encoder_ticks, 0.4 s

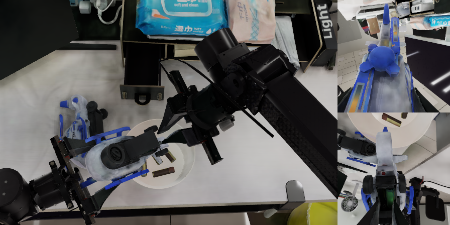R joints 29 97 92 -69 -36 98, 269 -37 215, -11 62 -78, -91 -38 -18, 14. L joints -30 72 13 57 35 -167, 238 59 175, 43 -90 -2, 89 42 17, 71. Camera -5 -2 849, 45 -6 -89, -4 -100 5
2373,3155,3100,1263,1640,3162,14,1707,2863,2196,2702,2450,145,71

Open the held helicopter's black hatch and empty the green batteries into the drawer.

2386,3147,3104,1270,1625,3168,9,1707,2863,2196,2702,2453,146,31
